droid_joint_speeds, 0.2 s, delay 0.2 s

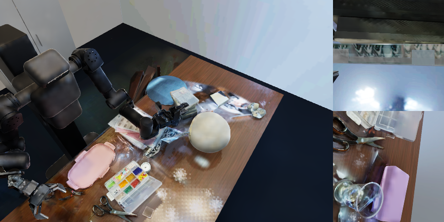R joints 21 -9 -24 -151 14 72 50, 362 -339 179, 79 19 -58, 23 -97 -1, 107. L joints -23 5 -9 -67 106 -75 -5, 500 503 133, 34 94 -7, 2 7 100, 39. Camera 891 -300 1148, -36 53 -77, 82 57 1

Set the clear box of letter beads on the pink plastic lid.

[0.00, 0.00, 0.00, 0.00, 0.00, 0.00, 0.00, 0.00, 0.03, 0.09, -0.14, -0.10, 0.09, -0.08, 0.03, 1.00]
